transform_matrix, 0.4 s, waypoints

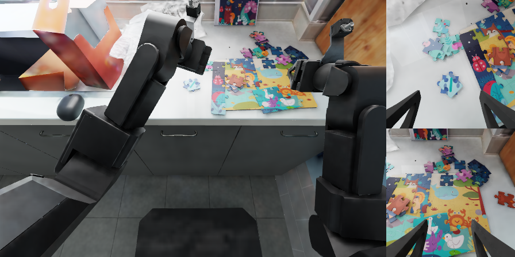R 568 -263 113, 81 0 -58, -1 -100 0, 58. L 618 31 106, 54 -24 -81, -42 -91 0, 78. Base. Camera 219 25 430, 50 0 -87, -1 -100 0
right matrix: 0.584 -0.006 0.812 0.568 -0.005 -1.000 -0.004 -0.263 0.812 -0.002 -0.584 0.113; gripper: 0.058
left matrix: 0.732 -0.420 0.536 0.618 -0.342 -0.907 -0.244 0.031 0.589 -0.005 -0.808 0.106; gripper: 0.078
base: 0.000 0.000 0.000

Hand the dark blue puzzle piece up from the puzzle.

right matrix: 0.584 -0.007 0.812 0.568 -0.006 -1.000 -0.005 -0.263 0.812 -0.002 -0.584 0.113
left matrix: 0.732 -0.419 0.537 0.618 -0.341 -0.908 -0.244 0.030 0.589 -0.005 -0.808 0.106; gripper: 0.077
base: 0.020 0.004 -0.001
